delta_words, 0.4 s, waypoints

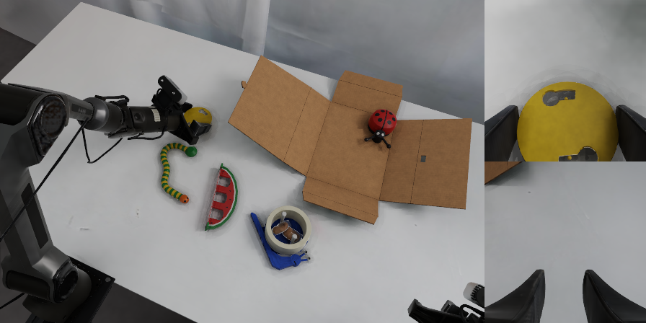R 332 581 60, 34 77 54, 85 -1 -53, 28. L -115 702 523, 61 62 49, 63 -1 -78, 73. Camera 732, 0 87 49, 100 0 0

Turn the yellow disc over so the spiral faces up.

R right 0 close 1 L left 27 up 24 away 7 tipaway 9 cw 4 tipleft 19 close 4
